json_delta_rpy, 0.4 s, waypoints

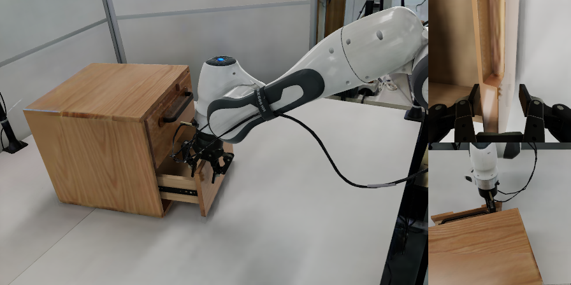R 683 82 119, 21 8 -97, -93 -28 -23, 55. Camera 128 733 765, 52 -67 -53, -82 -56 -9

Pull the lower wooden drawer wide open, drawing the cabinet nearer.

{"arm": {"position": {"x": -40.0, "y": -3.1, "z": -4.0}, "rotation": {"roll": -2.4, "pitch": 5.5, "yaw": 0.0}}}
